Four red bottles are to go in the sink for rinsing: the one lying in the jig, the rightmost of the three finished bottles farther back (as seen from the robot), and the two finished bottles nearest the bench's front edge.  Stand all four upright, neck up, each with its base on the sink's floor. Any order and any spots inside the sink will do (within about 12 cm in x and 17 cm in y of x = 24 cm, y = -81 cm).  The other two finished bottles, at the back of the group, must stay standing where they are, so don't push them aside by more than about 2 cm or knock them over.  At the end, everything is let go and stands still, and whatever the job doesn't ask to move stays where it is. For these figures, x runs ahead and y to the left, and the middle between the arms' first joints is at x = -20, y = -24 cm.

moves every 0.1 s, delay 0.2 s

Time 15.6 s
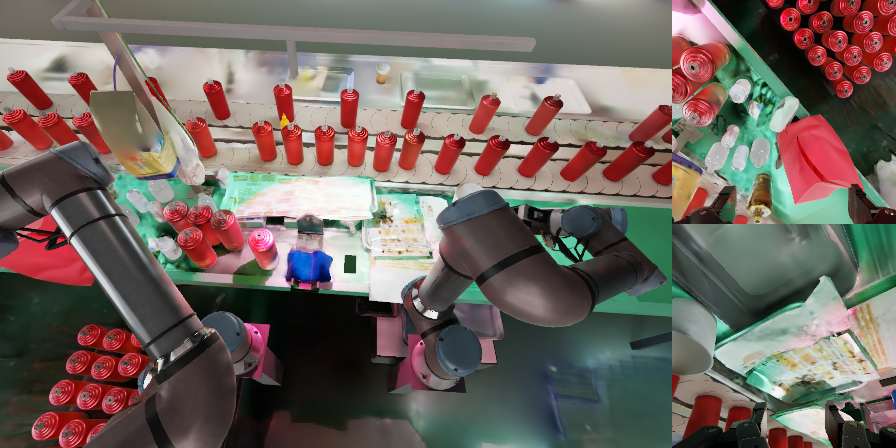C558 R629717381441567544439499421048 L343644343467588533429500429088

R379489509496499494500
R379490507497499495500
R379491503497499495500
R379492500498500496500
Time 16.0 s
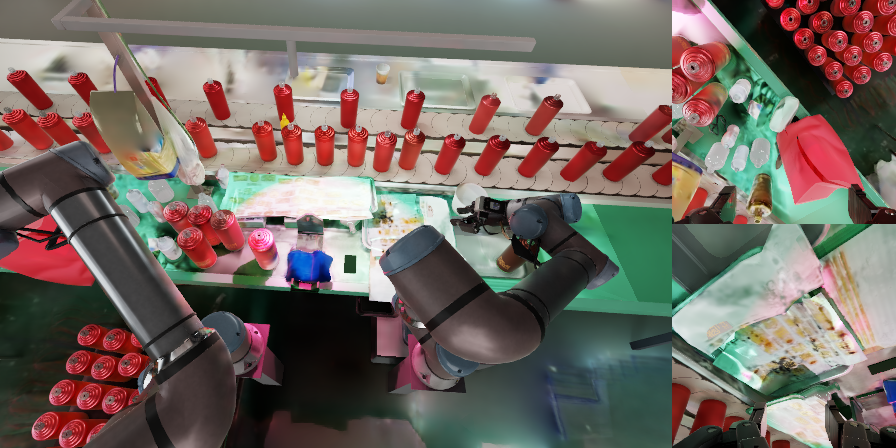C558 R601714384445572541440499420049 L343644343467588533429500429088

R379493497498500497500
R378494494499500497500
R378494491
R378495488499499499500
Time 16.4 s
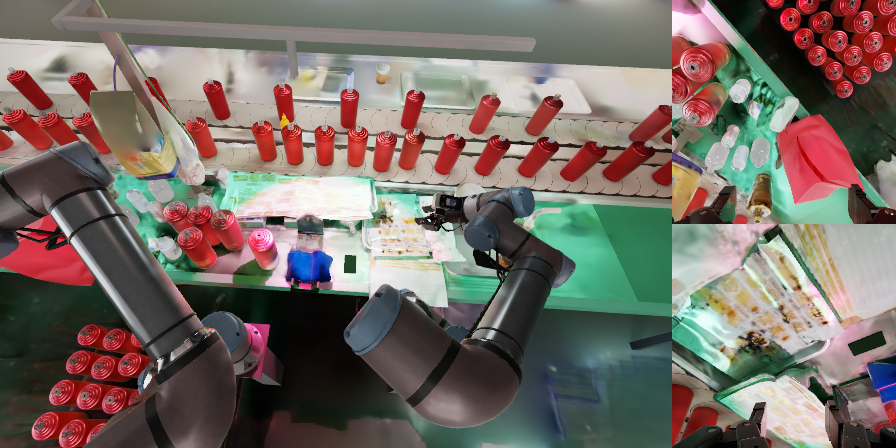C558 R572712384447576539440500420049 L343644343467588533429500429088

R379496485
R379496483
R379497481
R379497480
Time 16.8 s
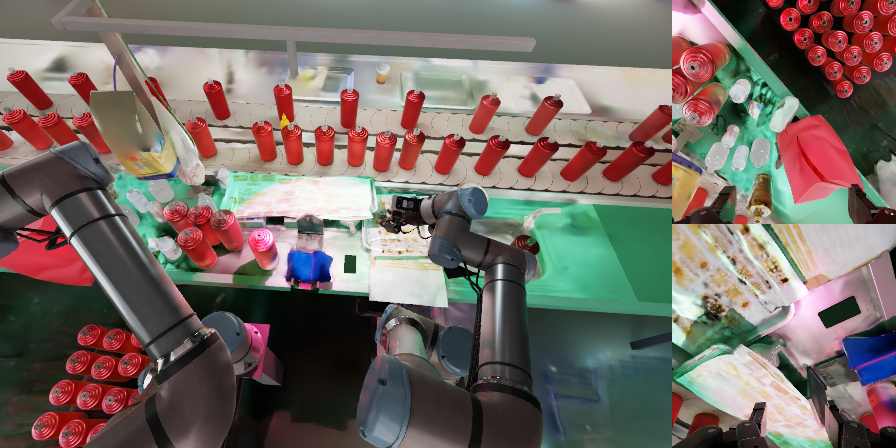C558 R542711381448577538441500420049 L343644343467588533429500429088

R379497480
R379497480501499500500
R379497482
R378498483
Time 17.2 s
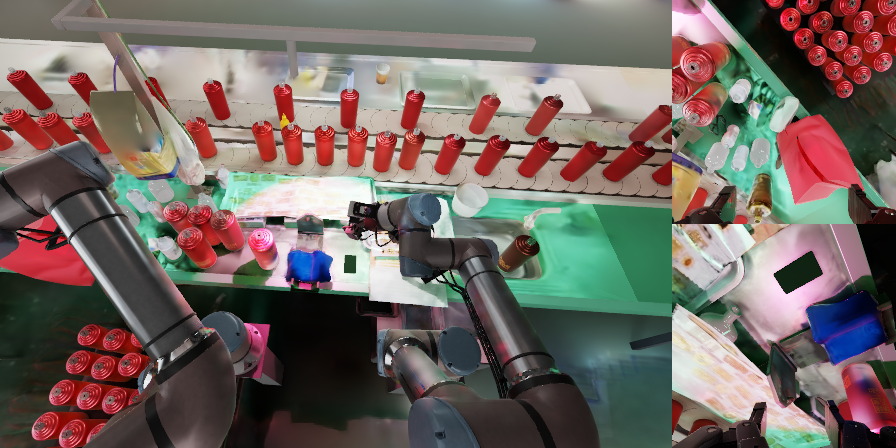C558 R514711376448577537441500419049 L343644343467588533429500429088

R378500486
R377502490
R385505495
R393508499
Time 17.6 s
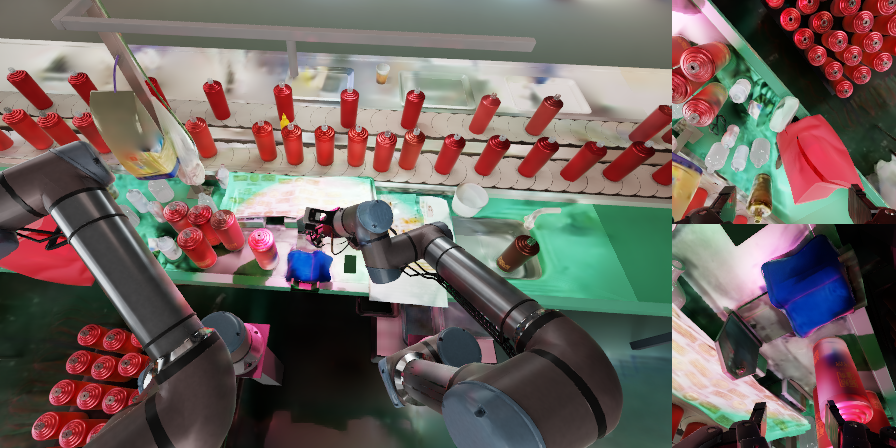C558 R485710371449577537442500419049 L343644343467588533429500429088

R415508501
R434507502
R457505501
R475503501
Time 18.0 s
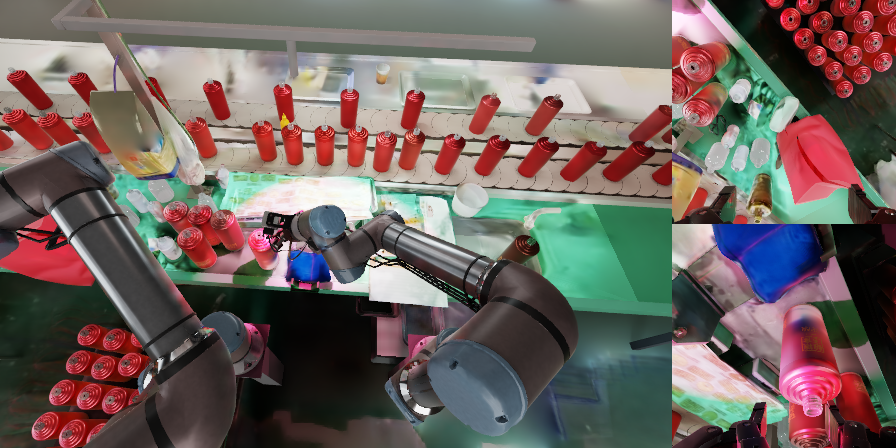C558 R460712370448577537442501419049 L343644343467588533429500429088

R487501500
R494500500
R497500500
hold
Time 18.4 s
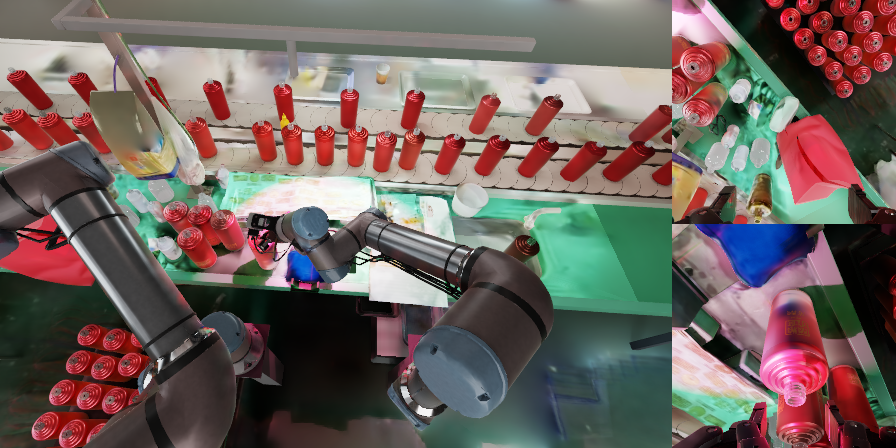C558 R452713370448577537442501419049 L343644343467588533429500429088

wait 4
R497504502
R493508505
R487517510
R481524514
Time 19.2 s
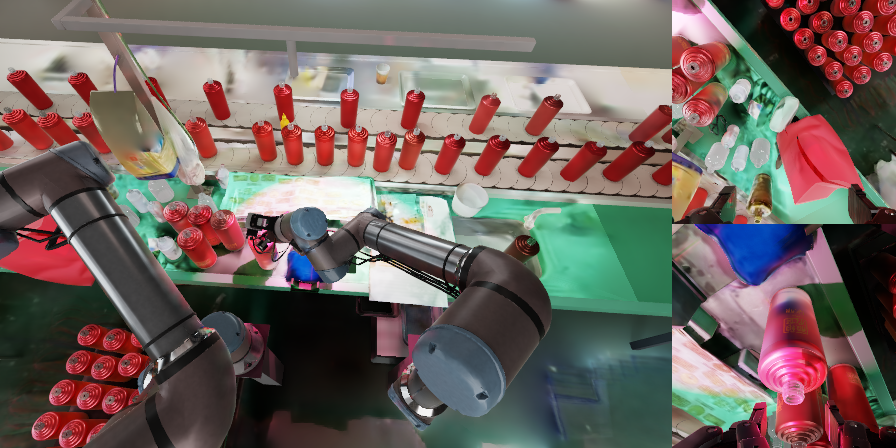C558 R451713370448577538442500419049 L343644343467588533429500429088

R480527515
R480528514
R484523512
R488519509
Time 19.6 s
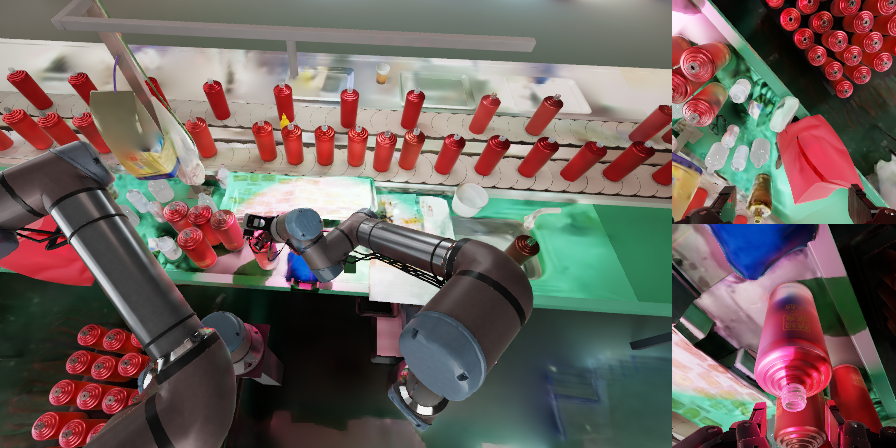C558 R447718372448577538442500419049 L343644343467588533429500429088

R492513506500500500460
R495508504500500500460
R497505503500500500460
R498503502
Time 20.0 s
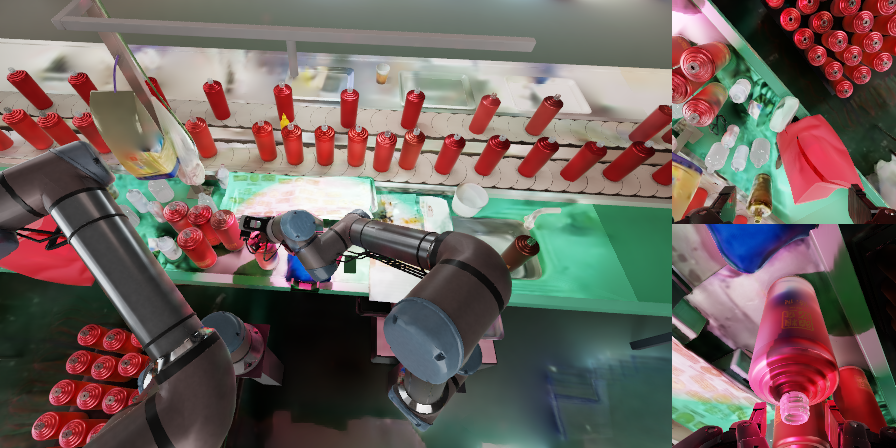C558 R444723375448577538442500419049 L343644343467588533429500429088

R499501501500500500461
R499501500500500500475
R500501500499500500478
R500501500499500500478
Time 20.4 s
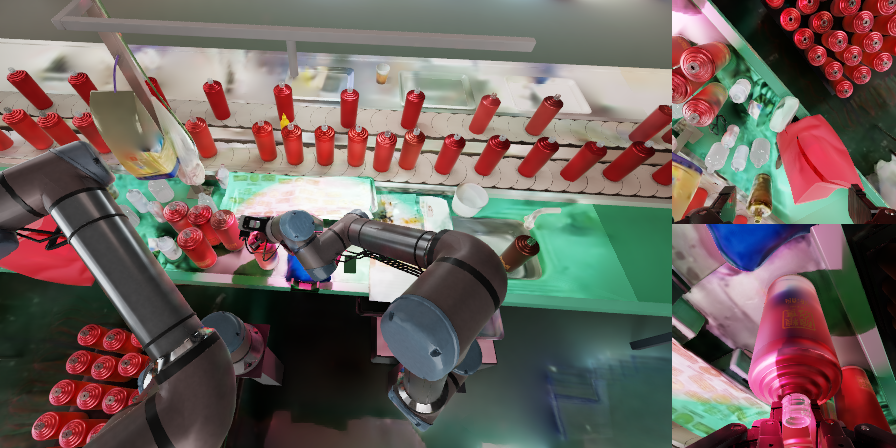C558 R443723375448577538442501419022 L343644343467588533429500429088

R500501500499500500478
R500495499
R501488499
R502472499
R503455499
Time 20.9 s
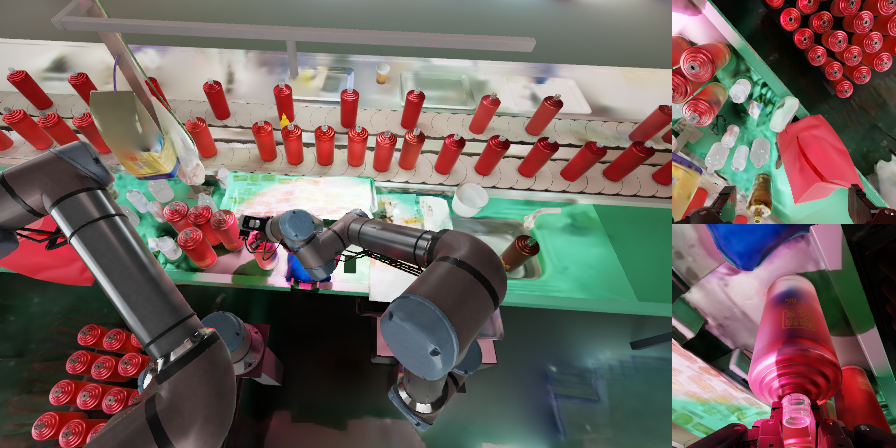C558 R443723375448577537442500419022 L343644343467588533429500429088

R510436499
R516425498
R524426497
R531429496
